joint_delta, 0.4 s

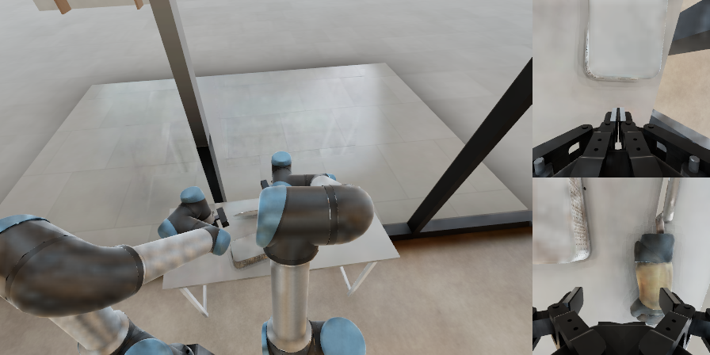R joints -185 -67 109 -126 -91 254, 545 -169 95, -10 0 -100, 98 18 -9, 85. L joints -210 -79 128 -131 -105 44, 382 111 92, -25 -16 -95, -92 -28 29, 1. Camera -82 -67 1021, 66 -4 -75, -10 -99 -3

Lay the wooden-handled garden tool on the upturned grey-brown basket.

R525526470448504521501 L500501500501499500499
